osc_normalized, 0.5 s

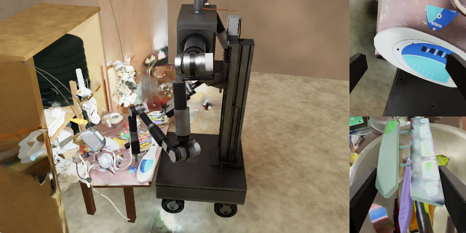R 313 -259 81, 78 5 -63, 7 -100 1, 41. L 368 265 164, 0 0 -100, 30 -96 0, 62. Base. Camera 27 1542 1319, 8 -82 -56, -100 -10 0

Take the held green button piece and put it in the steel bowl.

[0.010, -0.023, -0.208, 0.009, -0.002, -0.017, 0.14, 0.001, 0.021, -0.004, 0.005, -0.006, -0.003, -0.51, 0.000, 0.000, 0.000]
